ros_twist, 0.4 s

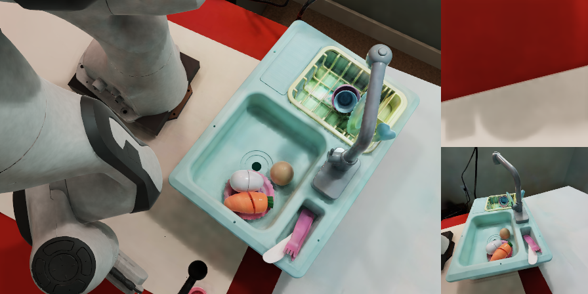R 86 -310 46, -20 8 -98, -96 17 21, 44. Camera 300 -257 828, -14 25 -96, 87 49 0

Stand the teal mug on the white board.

twist: {linear: {x: 0.000, y: 0.000, z: -0.001}, angular: {x: 0.00, y: 0.00, z: 0.00}}
gripper: {position: 0.041}
